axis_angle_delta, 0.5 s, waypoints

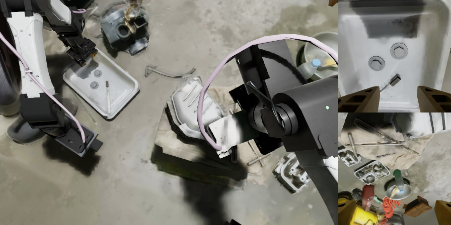R 238 -110 592, 29 -1 -96, 51 85 14, 78. L 282 538 140, -3 1 -100, 99 -16 -3, 37. Camera 39 -24 1064, 23 14 -96, 52 -85 0

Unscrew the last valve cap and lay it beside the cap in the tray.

right rotation: 0.34 -0.02 -0.94 0.1
left position: 0.1 -0.4 1.5; rotation: -0.54 -0.84 0.00 1.9; gripper: 3.8
